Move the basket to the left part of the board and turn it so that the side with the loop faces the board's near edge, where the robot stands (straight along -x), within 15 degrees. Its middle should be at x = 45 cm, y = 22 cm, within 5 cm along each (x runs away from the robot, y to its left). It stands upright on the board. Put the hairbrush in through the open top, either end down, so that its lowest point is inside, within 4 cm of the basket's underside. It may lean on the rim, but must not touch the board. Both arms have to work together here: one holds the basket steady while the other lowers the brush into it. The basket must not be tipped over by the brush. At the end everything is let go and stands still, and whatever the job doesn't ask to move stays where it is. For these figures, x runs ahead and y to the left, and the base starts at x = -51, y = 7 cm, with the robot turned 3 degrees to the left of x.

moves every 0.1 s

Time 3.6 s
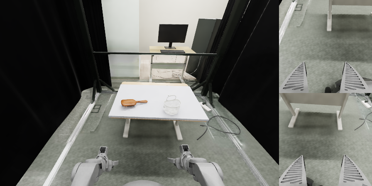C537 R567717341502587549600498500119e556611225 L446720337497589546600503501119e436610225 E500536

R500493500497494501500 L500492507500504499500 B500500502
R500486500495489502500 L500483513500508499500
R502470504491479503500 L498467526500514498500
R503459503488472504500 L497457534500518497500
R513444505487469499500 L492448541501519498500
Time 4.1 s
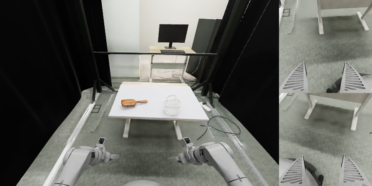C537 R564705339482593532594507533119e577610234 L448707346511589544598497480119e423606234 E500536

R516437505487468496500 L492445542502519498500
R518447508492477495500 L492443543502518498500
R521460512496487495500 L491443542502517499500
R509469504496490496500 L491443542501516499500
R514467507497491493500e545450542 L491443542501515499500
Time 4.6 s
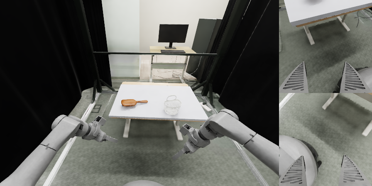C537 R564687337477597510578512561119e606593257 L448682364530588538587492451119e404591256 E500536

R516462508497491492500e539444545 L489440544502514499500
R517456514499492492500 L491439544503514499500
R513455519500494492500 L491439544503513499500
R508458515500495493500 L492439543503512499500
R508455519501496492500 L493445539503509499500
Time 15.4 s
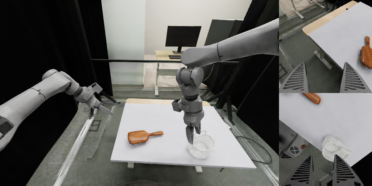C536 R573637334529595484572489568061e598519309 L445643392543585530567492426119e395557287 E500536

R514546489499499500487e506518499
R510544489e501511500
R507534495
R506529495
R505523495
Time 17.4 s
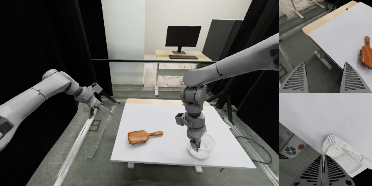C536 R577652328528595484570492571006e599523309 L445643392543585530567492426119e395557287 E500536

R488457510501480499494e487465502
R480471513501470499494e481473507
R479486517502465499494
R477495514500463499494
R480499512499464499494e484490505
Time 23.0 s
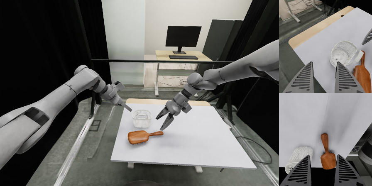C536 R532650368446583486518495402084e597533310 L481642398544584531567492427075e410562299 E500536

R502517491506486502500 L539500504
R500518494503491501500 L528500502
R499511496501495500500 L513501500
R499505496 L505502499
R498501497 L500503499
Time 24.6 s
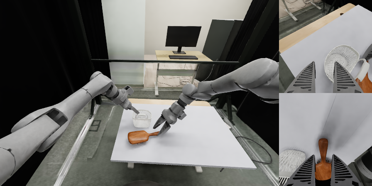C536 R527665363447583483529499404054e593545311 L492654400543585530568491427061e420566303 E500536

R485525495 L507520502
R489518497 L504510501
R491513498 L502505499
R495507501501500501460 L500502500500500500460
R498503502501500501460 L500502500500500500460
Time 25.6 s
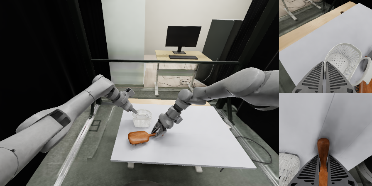C536 R523671361447583483530499405026e590550311 L493657400543585530568491427007e422567304 E500536

R499499501
R500499503
R500499503
R500487503
R500476502
R502457502
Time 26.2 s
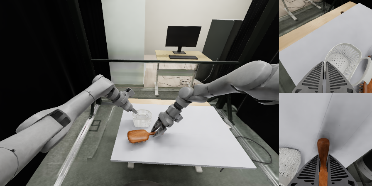C536 R522665361447583483530499405026e591543311 L493657400543585530568491427006e422567304 E500536

R502443503
R503432509507497497490
R504430511512494494490
R504428520519490490490
R506430527523486488490e502430482
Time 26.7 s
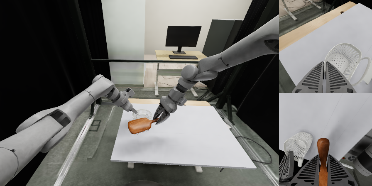C536 R525635365457590493541513410026e595511309 L493657400544585530568491427006e422567304 E500536

R507436532527484486490e500439479
R507441535528485486490
R505447535528484486490
R506453535529484485490
R506460533529484485490
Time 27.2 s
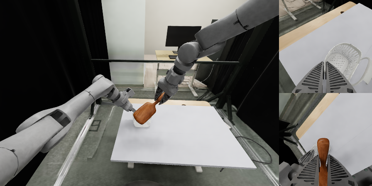C536 R528610382477593530570537439026e590485299 L493657400544585530568491427006e422567304 E500536

R505462533528484485490e489471482
R503467532528485484490e487479488
R498470532528485485490
R494480529528485485490
R493487527527487484490
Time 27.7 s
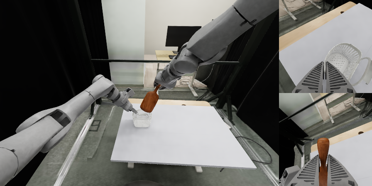C536 R527596398486572568591536480026e580476295 L493657400544585530568491427006e422567304 E500536

R489501518522489486490e448504516
R485512511517491488490e445514520
R486517504511495491490
R486517500507497494490
R490511498503498497490
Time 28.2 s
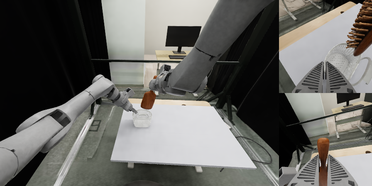C536 R521600403488557581597523498026e562481302 L493657400544585530568491427006e422567304 E500536

R496506497
R499502499
hold
hold
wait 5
R497506499
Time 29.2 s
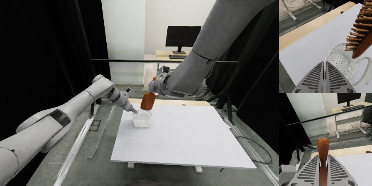C536 R521601402488557582597523498026e560483304 L493657400544585530568491427006e422567304 E500536

R495513498
R492525496
R490533495
R489539493
R488539493
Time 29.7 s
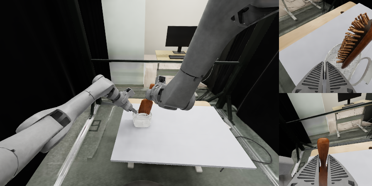C536 R516614400488556582597523498026e556494310 L493657400544585530568491427006e422567304 E500536

R489535493
R490531494
R493525495
R494521496
R495515498
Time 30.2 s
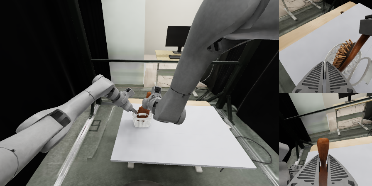C536 R512627398488557582597523498026e553506314 L493657400544585530568491427006e422567304 E500536

R497511499
R499505500499500500520
R501502500500500500520
R502500501500500500519
R502500501
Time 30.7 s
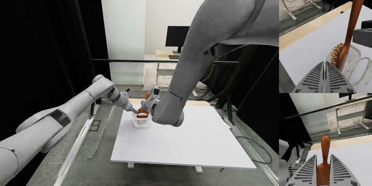C536 R511629398488557581597523498044e552508315 L493657400544585530568491427006e422567304 E500536

R502501500
R502500500
R502500501
hold
hold
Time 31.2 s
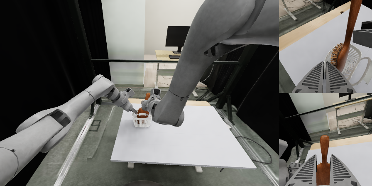C536 R512629398488557581597523498044e552507314 L493657400544585530568491427006e422567304 E500536

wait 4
R501492493 L500500500500500500520
R502485486 L500500500500500500520
R503472474 L496489497500500500517
R504463466 L492478495
R505462467 L486466492
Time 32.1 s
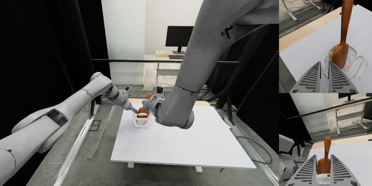C536 R513619386488558581597523498044e554498312 L492652398544585529568491427025e419566303 E500536

R505465471 L483459490
R504474479 L485466493
R503481486 L489476496
R502490494 L494487498
R501496498 L497494500
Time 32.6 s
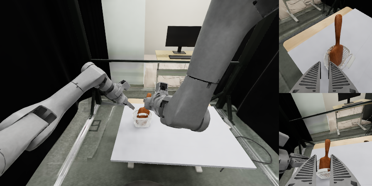C536 R514609379487557581597523499044e556490308 L487640396543585530568491427025e413563301 E500536

L500498500
hold
hold
L500498500
hold
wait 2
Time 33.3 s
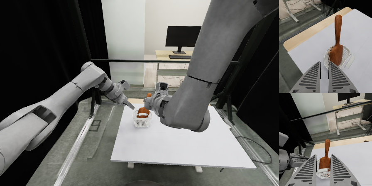C536 R514609378488557581597523498044e556490308 L487640396543585530568491427025e413563301 E500536

hold
hold
hold
hold
hold
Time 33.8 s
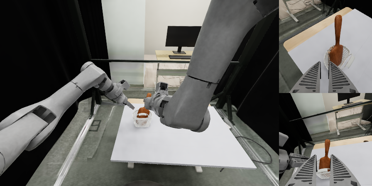C536 R514609378488557581597523498044e556490308 L487640396544585530568491427025e413562301 E500536

hold
hold
hold
hold
hold
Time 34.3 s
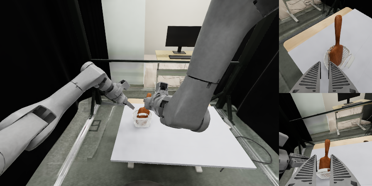C536 R514609378488557581597523498044e556490308 L487639396544585530568491427025e413562301 E500536

done
